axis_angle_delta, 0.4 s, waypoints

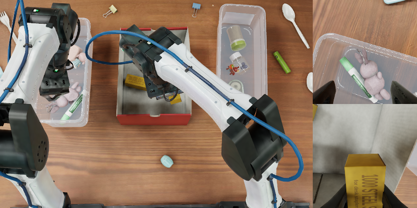R 315 -37 129, 7 -23 -97, 19 -95 24, 29. L 321 281 139, -18 37 -91, 96 29 -8, 58. Camera 26 10 906, 31 0 -95, -1 -100 0

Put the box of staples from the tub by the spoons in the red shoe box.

right position: 0.4 0.1 0.7; rotation: -0.29 -0.96 -0.01 2.5; gripper: 0.0
left position: -0.2 -0.1 -1.3; rotation: -0.23 0.94 0.25 4.2; gripper: 5.9
